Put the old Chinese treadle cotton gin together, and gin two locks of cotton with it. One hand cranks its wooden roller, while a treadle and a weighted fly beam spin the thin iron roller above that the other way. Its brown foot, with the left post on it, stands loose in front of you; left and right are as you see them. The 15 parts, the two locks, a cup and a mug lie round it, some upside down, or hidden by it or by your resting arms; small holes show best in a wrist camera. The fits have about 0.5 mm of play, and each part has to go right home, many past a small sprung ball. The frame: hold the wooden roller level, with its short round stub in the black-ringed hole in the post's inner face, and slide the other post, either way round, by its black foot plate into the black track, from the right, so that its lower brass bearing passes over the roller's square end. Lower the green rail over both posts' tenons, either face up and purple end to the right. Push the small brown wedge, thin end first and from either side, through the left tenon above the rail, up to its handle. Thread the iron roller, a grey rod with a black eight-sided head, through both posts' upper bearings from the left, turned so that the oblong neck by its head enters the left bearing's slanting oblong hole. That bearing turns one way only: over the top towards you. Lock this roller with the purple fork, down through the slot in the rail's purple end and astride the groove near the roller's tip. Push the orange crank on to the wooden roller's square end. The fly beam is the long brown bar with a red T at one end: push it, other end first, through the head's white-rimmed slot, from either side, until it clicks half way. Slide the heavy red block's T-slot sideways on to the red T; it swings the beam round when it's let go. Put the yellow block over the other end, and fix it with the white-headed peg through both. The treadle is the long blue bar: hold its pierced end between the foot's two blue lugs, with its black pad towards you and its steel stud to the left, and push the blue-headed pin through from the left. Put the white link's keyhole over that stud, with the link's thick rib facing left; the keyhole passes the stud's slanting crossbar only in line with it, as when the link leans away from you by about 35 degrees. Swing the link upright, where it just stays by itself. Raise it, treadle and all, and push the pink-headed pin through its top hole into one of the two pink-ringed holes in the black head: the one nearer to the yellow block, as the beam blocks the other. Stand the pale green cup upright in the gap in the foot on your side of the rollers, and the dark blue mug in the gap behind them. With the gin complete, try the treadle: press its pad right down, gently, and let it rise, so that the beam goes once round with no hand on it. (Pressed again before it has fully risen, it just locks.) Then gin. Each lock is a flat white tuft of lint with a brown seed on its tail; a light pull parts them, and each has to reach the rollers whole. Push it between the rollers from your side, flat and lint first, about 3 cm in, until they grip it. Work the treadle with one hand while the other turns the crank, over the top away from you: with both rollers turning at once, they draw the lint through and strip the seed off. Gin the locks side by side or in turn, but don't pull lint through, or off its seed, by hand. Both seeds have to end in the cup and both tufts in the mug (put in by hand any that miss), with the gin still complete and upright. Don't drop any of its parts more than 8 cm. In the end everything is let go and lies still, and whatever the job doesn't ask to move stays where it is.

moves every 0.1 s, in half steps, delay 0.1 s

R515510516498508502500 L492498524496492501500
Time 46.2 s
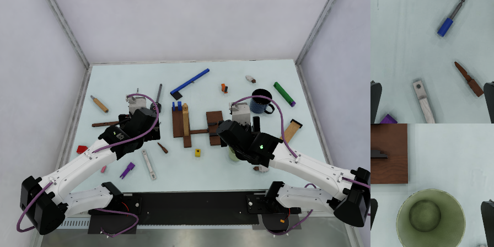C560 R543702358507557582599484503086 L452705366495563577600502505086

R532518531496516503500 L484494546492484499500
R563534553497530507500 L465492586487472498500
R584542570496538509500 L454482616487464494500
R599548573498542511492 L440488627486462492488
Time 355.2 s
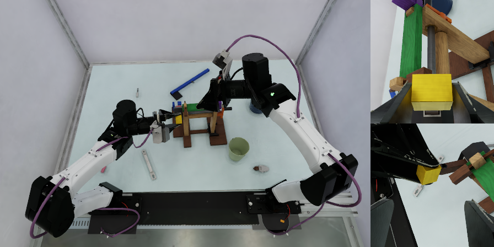C560 R507664366409535524539546580058 L494682362598513517503571430030

L506500499
L506498499
L506498499
L504498499
L504498499
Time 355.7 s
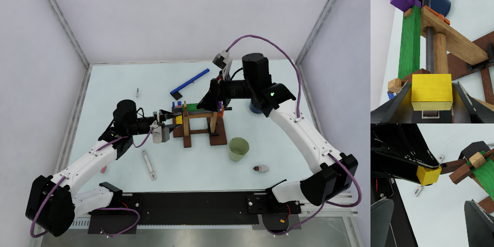C560 R507664366409535524539546580058 L495683362598513516502571429030

L502496500
hold
hold
hold
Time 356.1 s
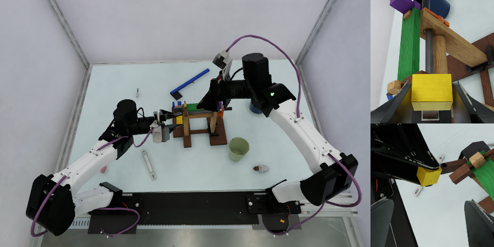C560 R507664366409535524539546580058 L495682362598512515502571429030

hold
L500496502
hold
hold
L500496502
L500496502
L500496502
L500496502
L500496502
L500496502
L500496500
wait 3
L498502502
L499502506
L499506508
L500508510
L499508508
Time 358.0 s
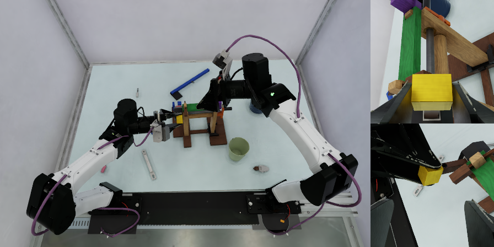C560 R507664366409535524539546580058 L495683362598513515502570429030

L499506508
L499502506
L499502504
hold
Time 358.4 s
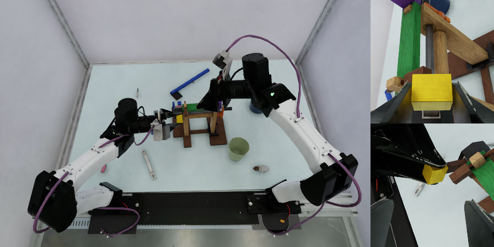C560 R507664366409535524539546580058 L495684364598513515502570428030

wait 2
L499504504
L499510508504500499490
L498512509
L496516511504496499490
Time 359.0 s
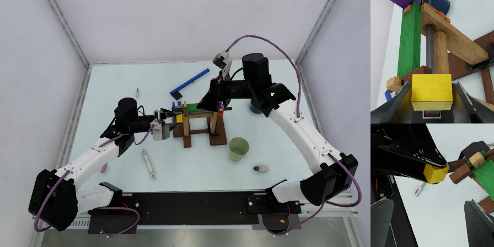C560 R507664366409535524539546580058 L495684364598512514502570428030

L496518511502494502490
L495522515502494502490
L494520513502494502490
L494518513502494502490
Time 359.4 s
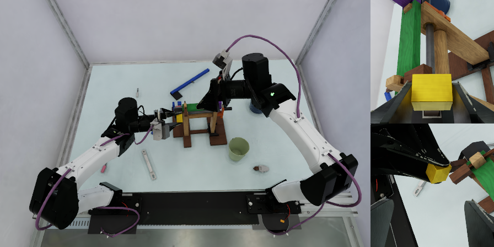C560 R507664366409535524539546580058 L495685365598512514502570428030

L495514507502494502490
L495514507502494502490
L495512507502494502490
L495512507502494502490
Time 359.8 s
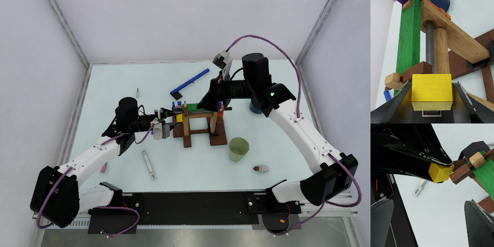C560 R507664366409535524539546580058 L495685365598512515502570428030

L495512505
L497512505
L496510503
L496510503
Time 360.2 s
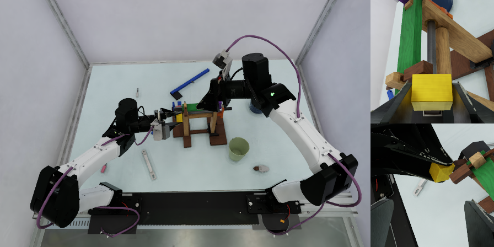C560 R507664366409535524539546580058 L495686366598511515503571430030

L496510503
L496510503
L496510503
L496510503
L496510503
L498510502
L498508502
L498508502
L498508502
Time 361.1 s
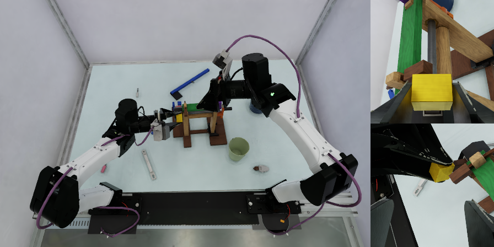C560 R507664366409535524539546580058 L495686366598511516503571430030

L498504500498498500490
L500502500498500500490
L500502500500500500516
L500502500500500500516
L500502500500500500515
L506492491500508498500
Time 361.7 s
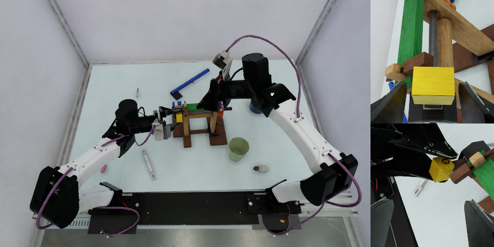C560 R507664366409535524539546580058 L493688368597514522505571429044

L510484486503512495500
L511480484503514495500
L512480486505514495500
L488478482505512495500
